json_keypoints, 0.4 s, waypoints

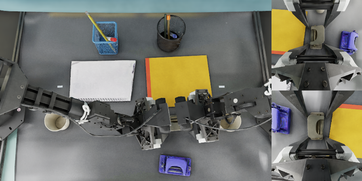R -34 -164 14, -5 33 -94, 99 14 0, 64. L -45 -76 14, 10 -66 -74, -99 -14 0, 64. Camera -160 -8 785, 28 3 -96, 1 -100 -2
{"right": {"points": [-28.4, -203.2, 127.4, -75.9, -169.7, 14.3, 7.6, -158.0, 14.1]}, "left": {"points": [-56.3, 3.3, 103.0, -86.5, -82.2, 13.8, -3.3, -70.4, 14.0]}}

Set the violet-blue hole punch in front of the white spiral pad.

{"right": {"points": [-56.4, -232.6, 162.9, -102.8, -186.0, 53.9, -18.1, -178.8, 54.1]}, "left": {"points": [-77.7, 24.0, 143.0, -111.6, -53.2, 47.6, -27.1, -44.8, 48.5]}}
